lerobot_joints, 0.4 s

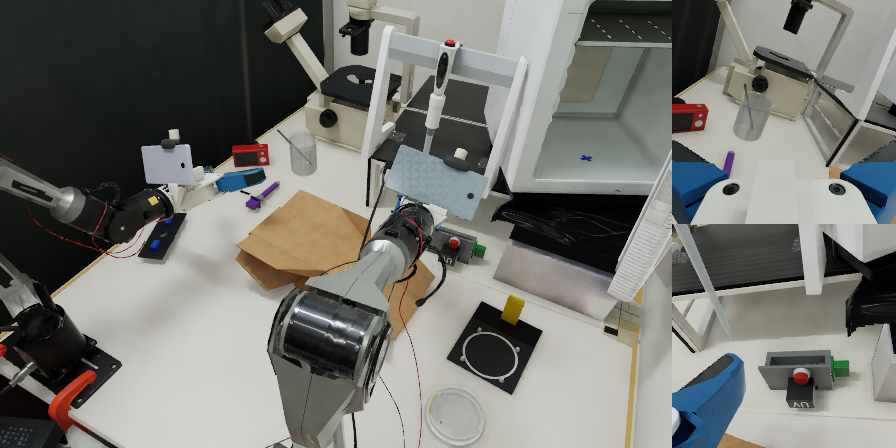R joints 4 84 -52 25 0 122, 488 -214 191, 87 18 -47, 10 -98 -18, 50. L joints -22 87 -23 -17 -52 128, 438 174 170, 98 -15 -9, -11 -92 38, 27. Camera -208 -416 820, 63 35 -69, 48 -88 -1
{"right_j1.pos": 4.1, "right_j2.pos": 83.7, "right_j3.pos": -52.5, "right_j4.pos": 25.4, "right_j5.pos": -0.2, "right_j6.pos": 122.2, "right_grip.pos": 35, "left_j1.pos": -21.8, "left_j2.pos": 86.8, "left_j3.pos": -22.8, "left_j4.pos": -17.2, "left_j5.pos": -51.6, "left_j6.pos": 128.5, "left_grip.pos": 19}

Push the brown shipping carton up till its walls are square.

{"right_j1.pos": -1.0, "right_j2.pos": 86.7, "right_j3.pos": -63.0, "right_j4.pos": 41.0, "right_j5.pos": 20.0, "right_j6.pos": 110.6, "right_grip.pos": 35, "left_j1.pos": -34.5, "left_j2.pos": 82.8, "left_j3.pos": -19.7, "left_j4.pos": -27.9, "left_j5.pos": -50.6, "left_j6.pos": 120.1, "left_grip.pos": 18}
